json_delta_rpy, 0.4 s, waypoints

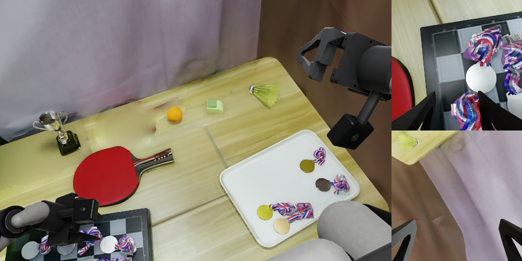R 277 -256 449, 79 3 -61, 30 85 43, 89. L 319 188 72, -20 -58 -79, -92 39 -5, 46. Camera 19 72 825, 50 -22 -84, -40 -92 0

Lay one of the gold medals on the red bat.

{"left": {"position": {"x": -11.5, "y": -149.5, "z": 40.0}, "rotation": {"roll": -3.7, "pitch": 1.5, "yaw": 11.6}, "grip": 0.52}}
